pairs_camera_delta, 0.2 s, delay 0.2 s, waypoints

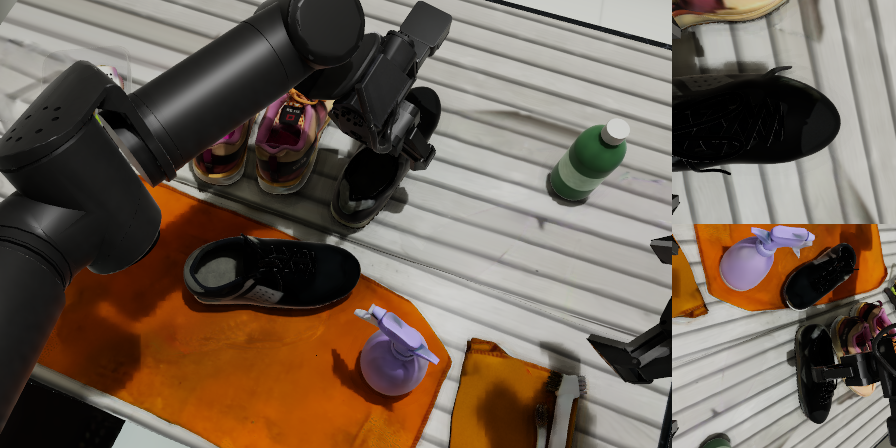R 261 66 572, -45 -6 89, 63 -73 27, 106. L 62 -107 827, 9 19 98, 85 50 -18, 101. Camera 826, 0 -34 -94

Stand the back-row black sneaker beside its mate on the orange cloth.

R: position x=+0 y=+0 z=+0 rotation rx=+0.4 ry=-0.2 rz=-0.6 grip=-1 | L: position x=+0 y=+6 z=+12 rotation rx=+0.0 ry=-0.1 rz=+0.5 grip=-1
